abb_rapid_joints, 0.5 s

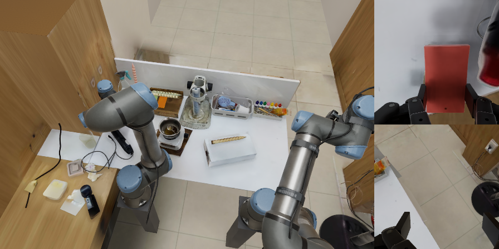R joints -106 -55 -111 -77 82 15, 286 -561 416, 40 -26 -88, -55 -84 0, 88. L joints -44 -99 -127 -39 92 159, 407 557 47, 3 9 -99, -92 39 0, 48. Camera -382 -25 1265, 56 9 -82, 17 -99 0
T_ROB_R: MoveAbsJ [-106.0,-55.1,-110.9,-76.7,82.2,14.8], vmax, fine, tool0;
T_ROB_R: g_MoveTo 87.5;
T_ROB_L: MoveAbsJ [-43.7,-98.7,-127.0,-39.3,92.0,158.6], vmax, fine, tool0;
T_ROB_L: g_MoveTo 48.3;

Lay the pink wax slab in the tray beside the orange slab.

T_ROB_R: g_MoveTo 87.6;
T_ROB_L: MoveAbsJ [-52.9,-97.5,-124.8,-42.4,91.3,165.8], vmax, fine, tool0;
T_ROB_L: g_MoveTo 8.6;
